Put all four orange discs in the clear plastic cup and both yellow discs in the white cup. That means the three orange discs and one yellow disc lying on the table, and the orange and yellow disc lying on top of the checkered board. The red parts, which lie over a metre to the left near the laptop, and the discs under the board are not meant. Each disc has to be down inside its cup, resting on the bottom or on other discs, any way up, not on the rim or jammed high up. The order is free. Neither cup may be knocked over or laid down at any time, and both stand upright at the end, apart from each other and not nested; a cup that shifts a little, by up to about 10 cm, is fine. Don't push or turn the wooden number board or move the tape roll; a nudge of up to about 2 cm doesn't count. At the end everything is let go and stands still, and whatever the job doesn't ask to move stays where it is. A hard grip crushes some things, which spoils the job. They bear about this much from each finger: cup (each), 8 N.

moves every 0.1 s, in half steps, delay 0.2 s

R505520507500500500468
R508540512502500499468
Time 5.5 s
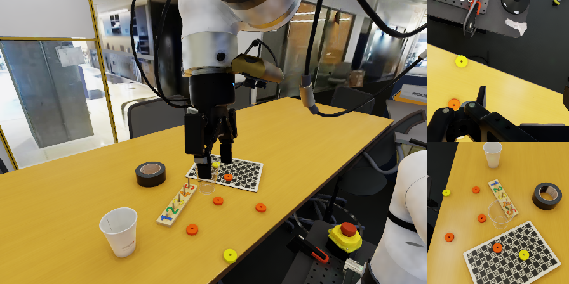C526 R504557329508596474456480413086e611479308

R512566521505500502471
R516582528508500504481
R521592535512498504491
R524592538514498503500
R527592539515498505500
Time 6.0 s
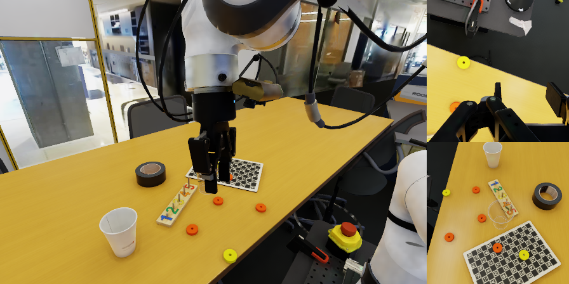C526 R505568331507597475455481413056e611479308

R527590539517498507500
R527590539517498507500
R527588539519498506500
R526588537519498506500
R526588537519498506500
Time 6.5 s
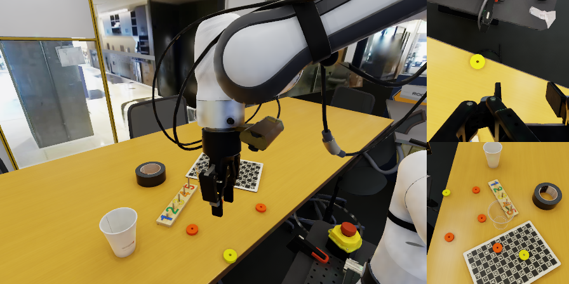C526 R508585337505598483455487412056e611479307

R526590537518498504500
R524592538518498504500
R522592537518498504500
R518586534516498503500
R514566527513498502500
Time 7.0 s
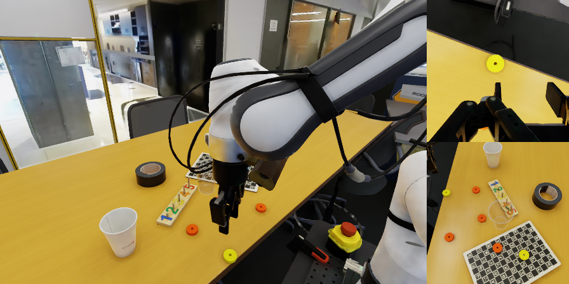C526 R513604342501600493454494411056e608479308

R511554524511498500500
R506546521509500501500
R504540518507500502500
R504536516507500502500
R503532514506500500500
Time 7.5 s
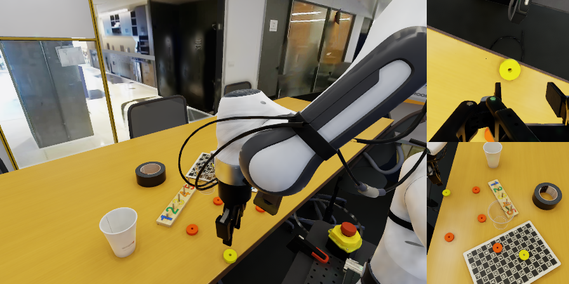C526 R515614345500600497455497411056e602478310

R503526514506500500500
R502524512
R501522510
R501522510
R501520510
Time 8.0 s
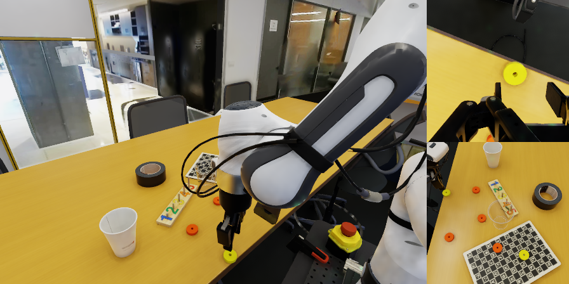C526 R515618345500600498456498410056e598478312

R501514510
R501508508
R501504508
R499500509
R499500509
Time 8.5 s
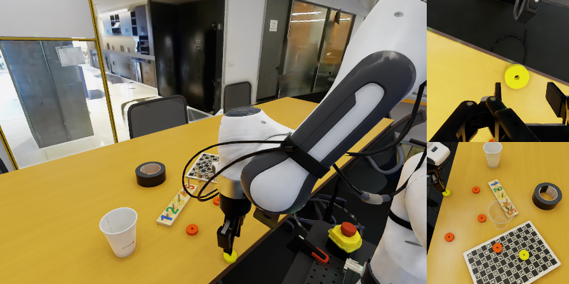C526 R515621345500600498456498410056e596478313

R499500509
R500500506
R501500504
hold
hold
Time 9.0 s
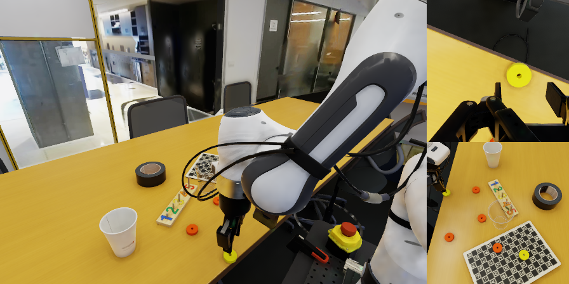C526 R515621346500600500455500411056e596478313

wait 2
R499514498
R497530497
R497546497
R499556496
R497556497
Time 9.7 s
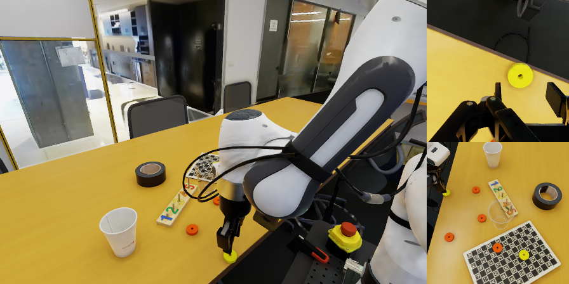C526 R515624346499600501455500411056e592478315

R497550499
R496540499
R496530499
R496518499
R494510500
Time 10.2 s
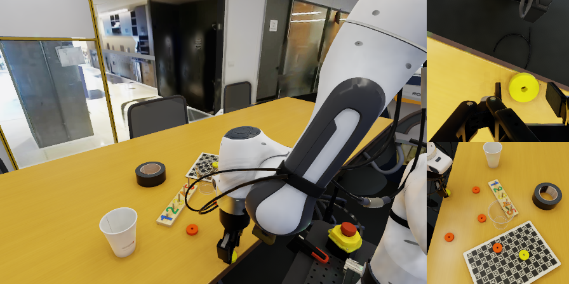C526 R515631346500600500455500411056e586478320

R494504500
R492502503
R492502503500500500464
R494502502500500500464
R494502502500500500467
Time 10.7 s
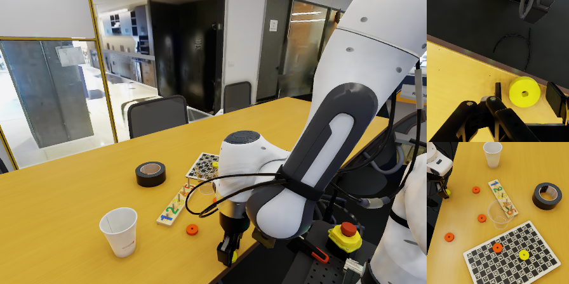C526 R515633346500600500455500410053e584479321

R494502502497500499477
R496502501497500499484
R498502501499500498485
R500482500499500498484
R501462497
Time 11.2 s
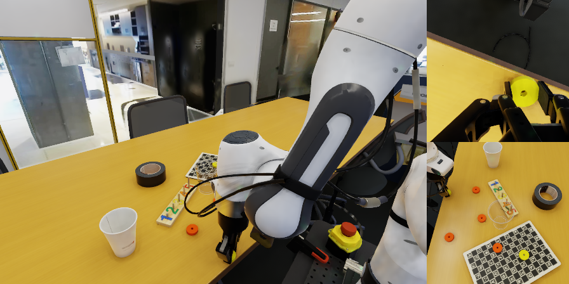C526 R514633346499600500455500411035e583479321

R487432498
R470406500
R453400498
R443404495
R435420491
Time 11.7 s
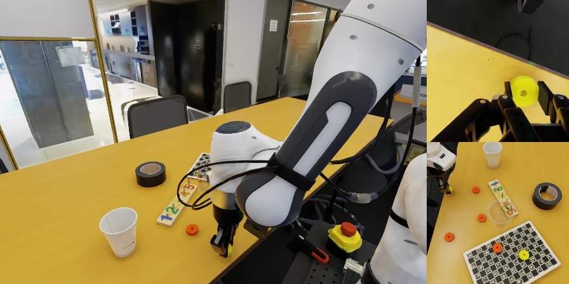C526 R508623348500600501454501411035e586478319

R432434488
R428444488
R424452489
R418460491
R414466492
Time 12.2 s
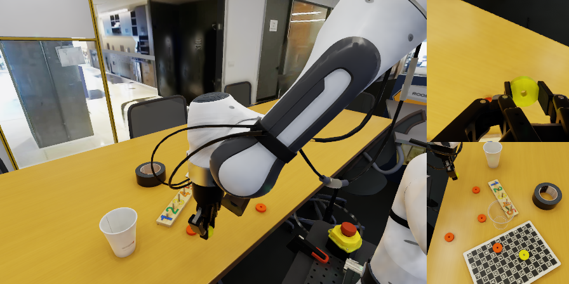C526 R496612349499600501455501411035e587478318

R413472495
R411474496
R411476496
R409476496
R409476496
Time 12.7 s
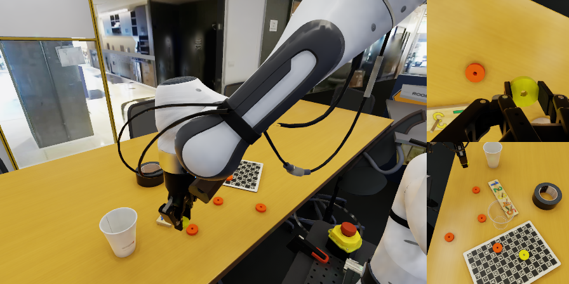C526 R481606350498600501455500411035e580480323

R407478495
R407480495
R406482493
R408484493
R414488492
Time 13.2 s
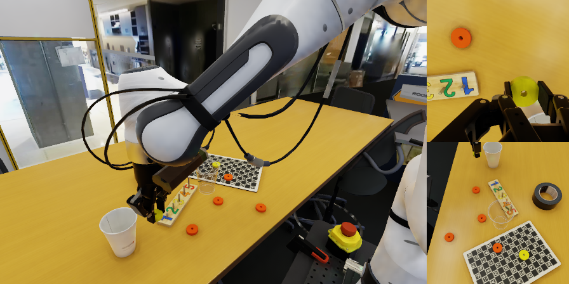C526 R462602351498600501455500411035e569484330

R432490493
R442494493
R450494492
R459494491
R464494489
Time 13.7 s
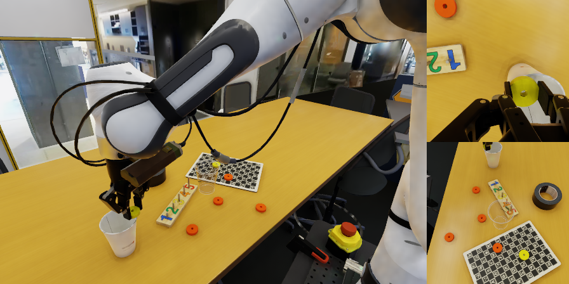C526 R450602352498600500455499411035e560489334

R471492489
R481492490
R485494488
R486498490
R486500490
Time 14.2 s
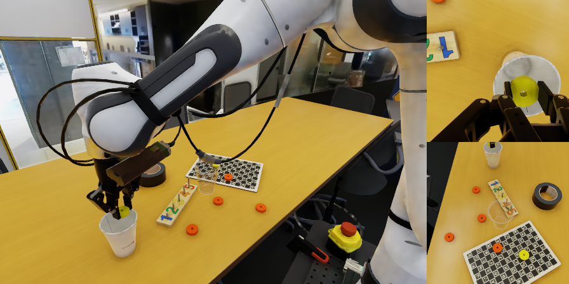C526 R445602352499600499455499411035e556491336

R486502490
R490498489
R494496489
R499492490
R501492491
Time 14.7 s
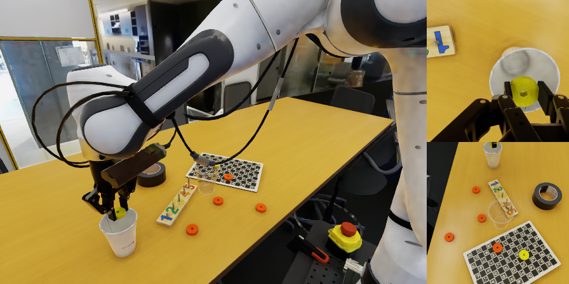C526 R443603352499600499455498411035e554493337

R503490490
R503490490
R503492490
R502494495
R504496499
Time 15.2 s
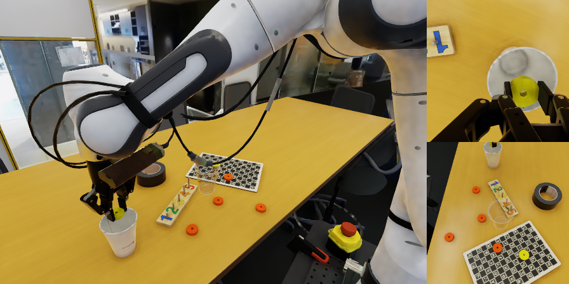C526 R443603351500600499455499411035e553493337

R505498502
R503498503
R503498501
R504498499
R504498499
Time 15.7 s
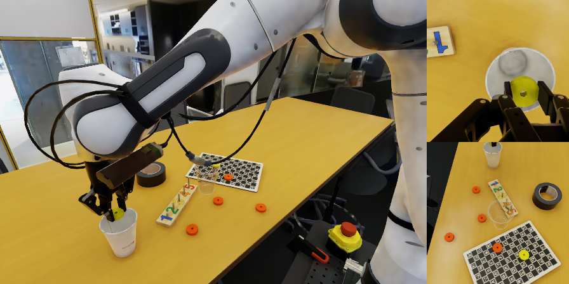C526 R443603351500600500455500411035e553493336

R504498499
R504498499
R504498499
R504498499
hold
hold
R504500499
R504502499
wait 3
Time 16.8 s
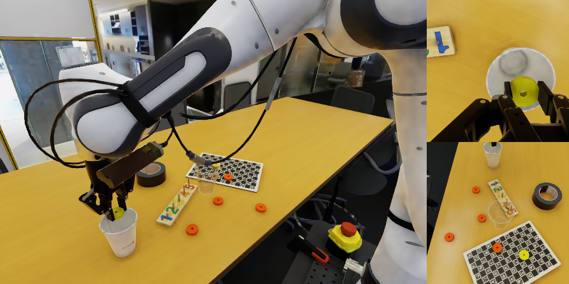C526 R443602351501600500455500411035e553493336

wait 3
R498516501
R496532501
R494544502
R491552503
R487550505
R485546505
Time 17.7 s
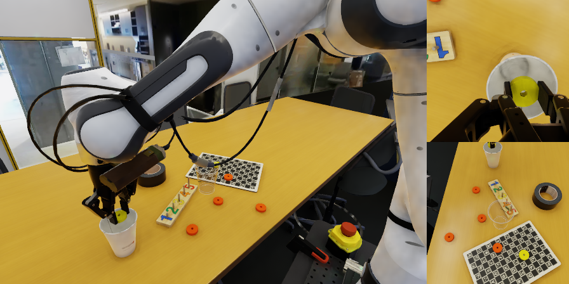C526 R445606350502600500456501410035e553493336

R483536506499502504514
R483526506
R483518506
R483514506501502504496
R483492506501502502490
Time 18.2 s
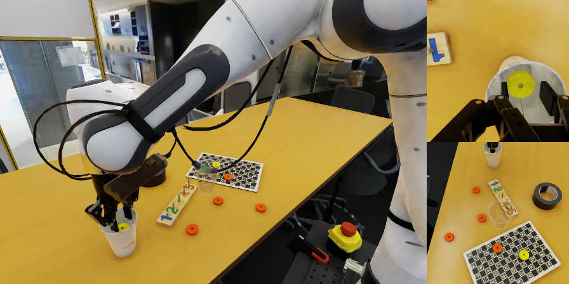C526 R445610350501600499456500410049e552494337

R485470505501502502492
R493438509
R505408509
R538418516500502500517
R565440521497502499517
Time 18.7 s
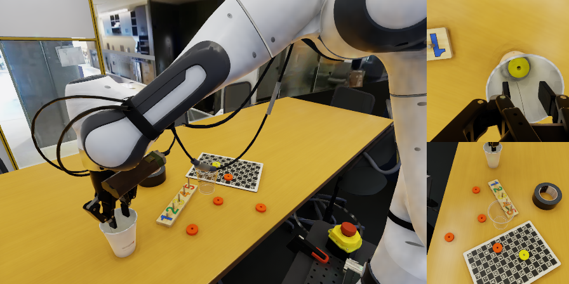C526 R444605352500600501456501410039e554493336

R585480525496500499514
R599510526495498498505
R599528526
R594536524
R588540521
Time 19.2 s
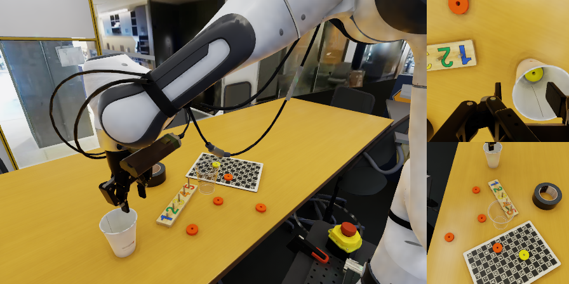C526 R456600357502600502454502411055e563487334

R587542522495498504500
R582544522496498506500
R580546522498498505500
R576546522
R568544518
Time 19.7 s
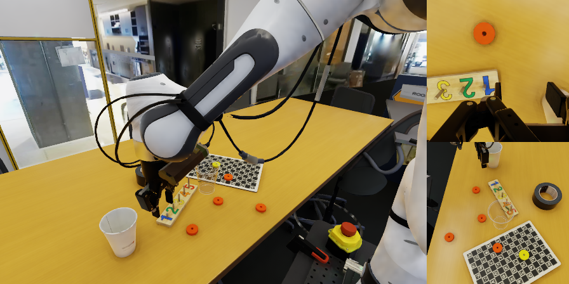C526 R474611363502600501455502411055e569484332

R550532514
R540526511
R531522510
R526518508
R522516509
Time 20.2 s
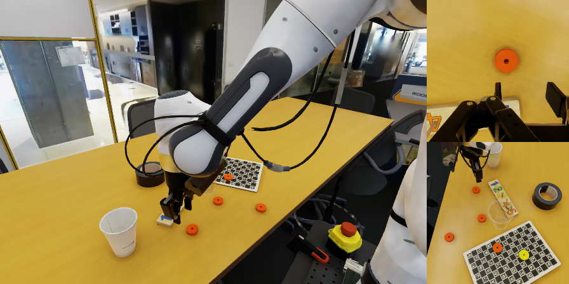C526 R483619366502600501455502411055e571483333

R516512509
R512510509
R507508508
R505510507
R505512507
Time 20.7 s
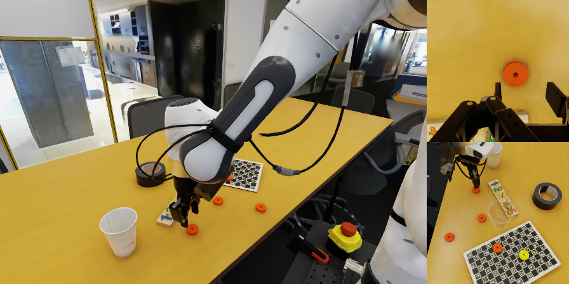C526 R487622367502600501455501411055e571483333

R503512508
R500508506
R496504506
R494502506
R492502507
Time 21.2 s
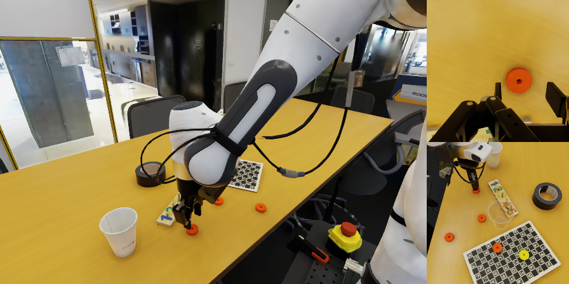C526 R488624367501600501454501411055e571483333

R492502507
R493502505
R494502502
R496504499
R496504499
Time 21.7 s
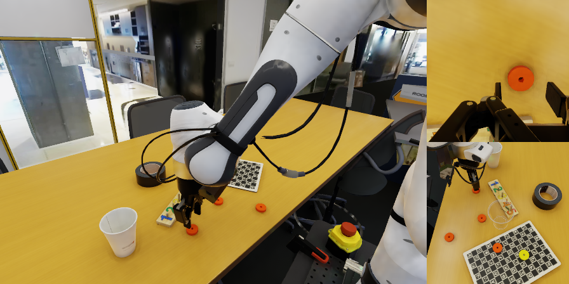C526 R488623368500600501455501410055e571483333

R496502499
hold
hold
hold
hold
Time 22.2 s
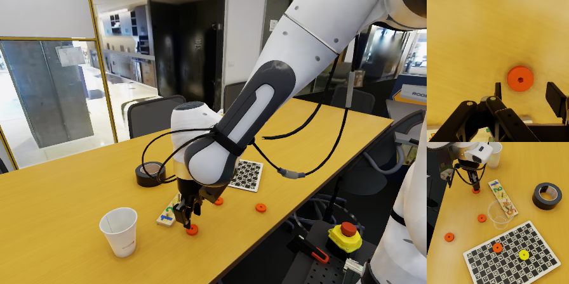C526 R488624368500600500455500411055e571484334

hold
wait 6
R501516497
R503532497
R501542497
R500548500
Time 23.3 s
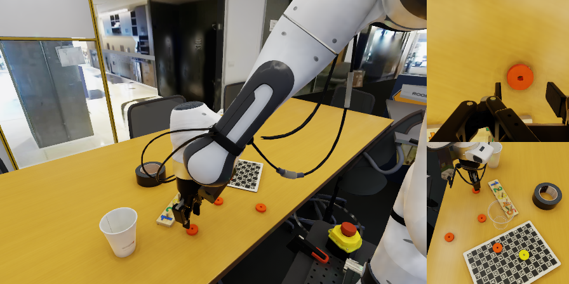C526 R487626367500600499455499411055e570484335

R499542503
R499534504
R499520504
R498510505
R498504505
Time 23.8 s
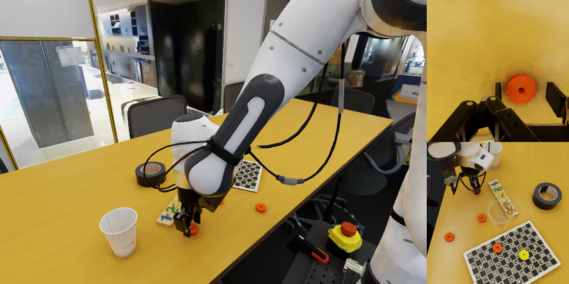C526 R488632367500600498456498410055e567486338

R498502505
R498502505504502501464
R498502505504502501464
R499502504504502501467
R498502501503502501477
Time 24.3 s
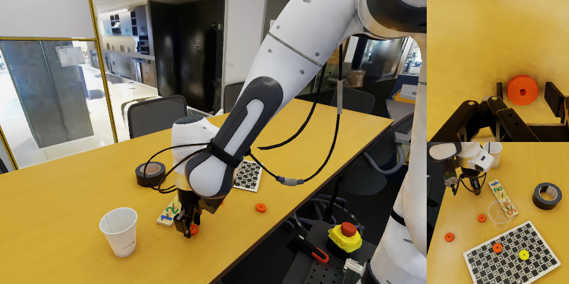C526 R488633367500600499456499410043e566487338

R499502498502502499484
R501502497500500500485
R501482497500500500485
R502462499
R504424511500504500490
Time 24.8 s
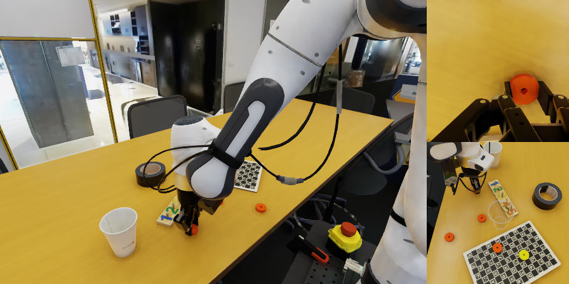C526 R487633368500600500455500411035e567486337

R509388520499508498490
R517372541497514499490
R524370555497518499490
R530392566497518499490
R532412567496516499490
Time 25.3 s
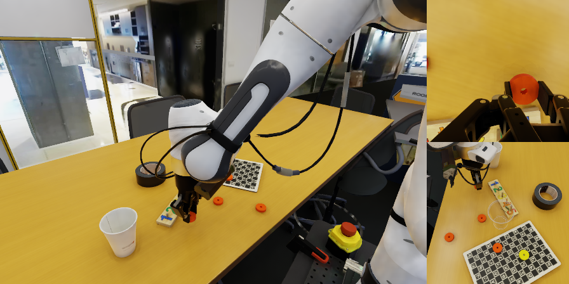C526 R486617375499600502447501415035e572483334

R531432568493514498490
R529444568493514498490
R525450570493514498490
R521454571494514500490
R520460574492514501490
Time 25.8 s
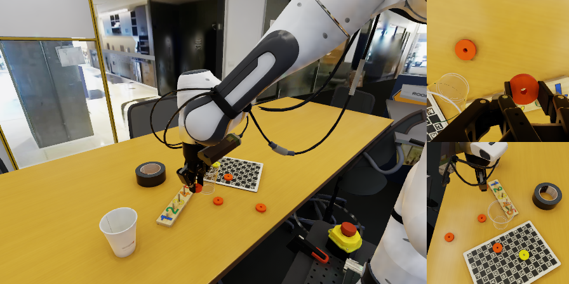C526 R490607389500600503438502422035e577481333

R521466575491514499490
R518474574491512499490
R512482570491510499490
R506490553491506499490
R505496543491504499490
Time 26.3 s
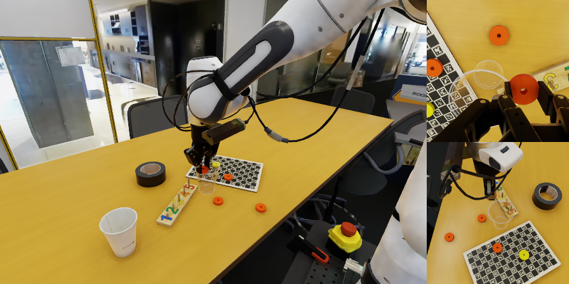C526 R495601405500600504429503429035e578482336

R504498535492502501490
R504498530492500501490
R505496526492498501490
R503496520492498501490
R501494510492496501490
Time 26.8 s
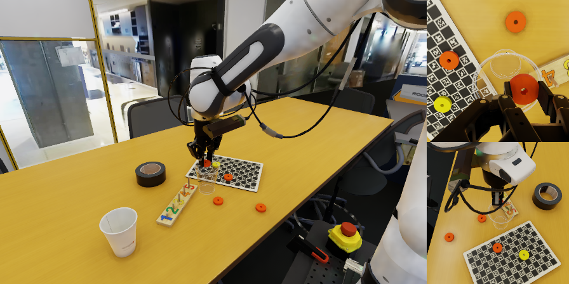C526 R496602414500600504426503433035e576484340

R502498506491496499490
R502500506491496499490
R503502508492496501490
R503504509492496501490
R503502508492496501490
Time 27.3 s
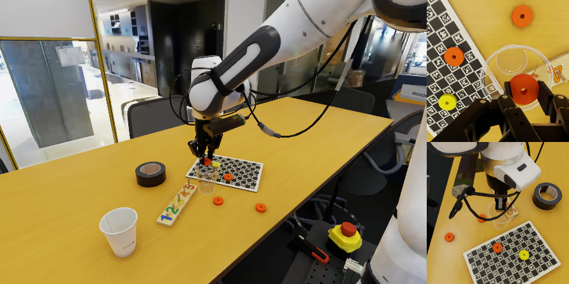C526 R496602416500600504425503433035e575484341

R501498502492494501490
R499496498492494501490
R499494496492494503490
R501492496492496503490
R500492494492496503490
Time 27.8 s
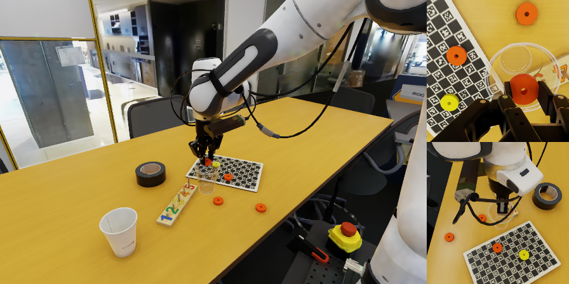C526 R497604418501600503426502433035e574485343

R500492494494496500490
R500494494
R498496494
R498500494
R499500496
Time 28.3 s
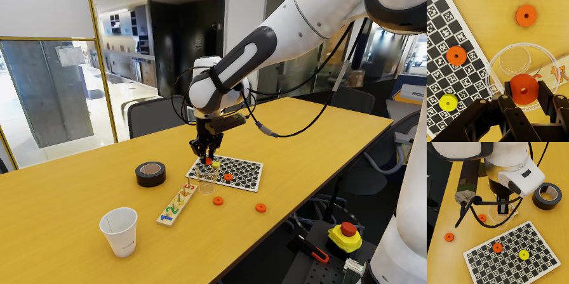C526 R497603418500600500427500432035e574485343

hold
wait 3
R500516500
R502530499
R502544499
R501554502
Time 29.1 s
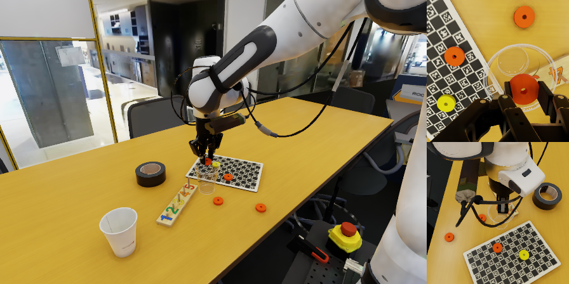C526 R497604417501600499427500432035e573486344

R499552503
R499548503
R499538504
R499530504
R501520504505500502514
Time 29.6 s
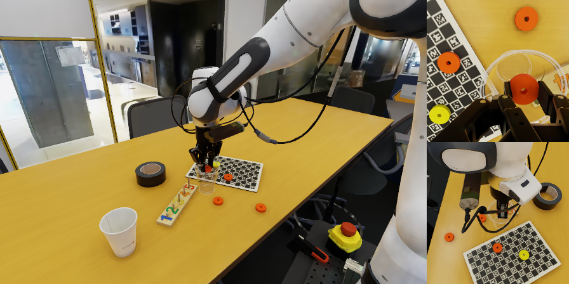C526 R497611417501600498427500432035e571487346

R501514504
R503510503
R503508503505500502496
R503488503505500502490
R503468503505500502492
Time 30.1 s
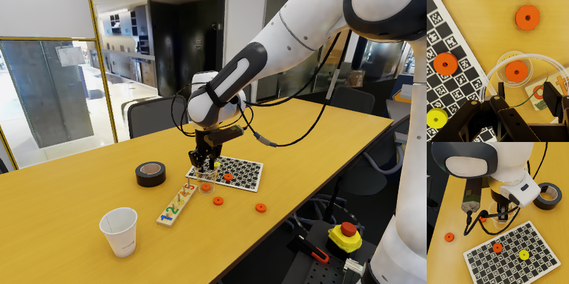C526 R496613417501600498427499432047e571488347

R503434501
R506404498
R519398476503502503500
R529406458
R541444436506506504517
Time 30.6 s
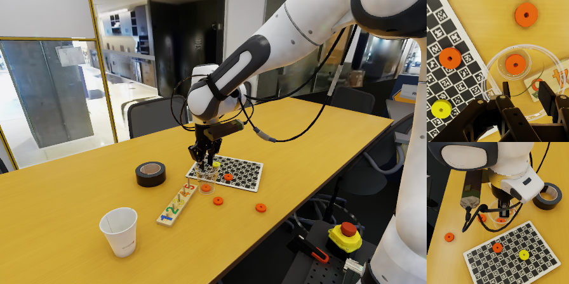C526 R496602417500600499427499432039e574485343

R553480422508510506517
R558518418511514507514
R555540421513518508505
R547558430514518510500
R540566439514518510500
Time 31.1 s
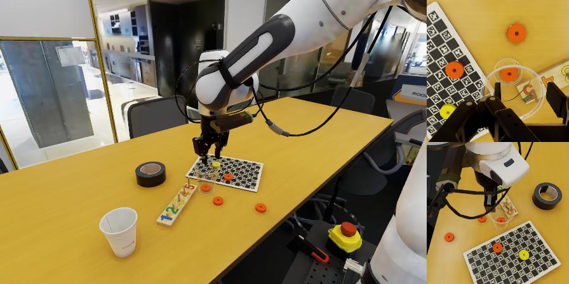C526 R503601407498600502423499436055e581481335

R533570454516518509500
R526566465516516509500
R519550476515514507500
R512544485513510506500
R504540492510508505500
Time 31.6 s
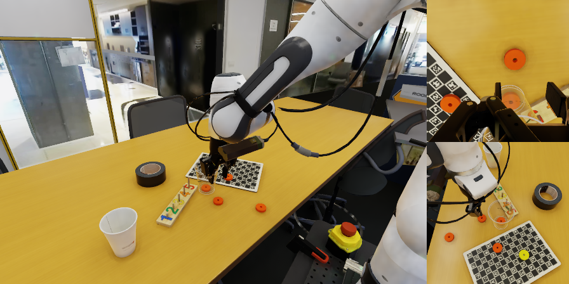C526 R508614400494600508418500443055e582480333

R500538494508508506500
R499536496508506506500
R499532496508506504500
R499528498508504504500
R500524500505504502500
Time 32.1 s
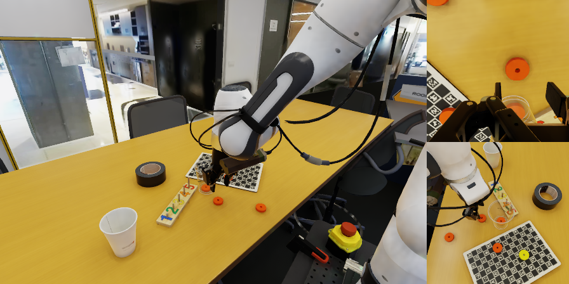C526 R508620399493599511416500446055e581481334

R500522500505502502500
R501522502505502502500
R501516502505502502500
R501512502505502502500
R501508504505502502500
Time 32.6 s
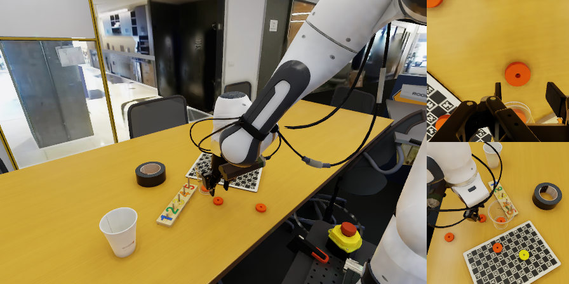C526 R508623399493599511416500446055e579482336

R501504504506502504500
R501502504506502504500
R501502504505502502500
R504504501
R504504499
